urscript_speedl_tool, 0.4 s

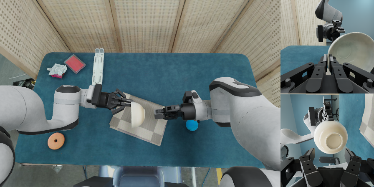R 70 658 165, -99 10 -7, 10 99 -5, 64. L -53 675 225, 99 5 -10, -10 -2 -99, 5. Camera 864, -1 93 38, 100 1 0

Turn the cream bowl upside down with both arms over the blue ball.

speedl(in_tool([0.001, 0.000, 0.034, 0.08, -0.01, -0.02]), a=5) # right
rq_move(63) # right
speedl(in_tool([0.000, 0.001, 0.000, 0.00, 0.00, 0.01]), a=5) # left
rq_move(254) # left
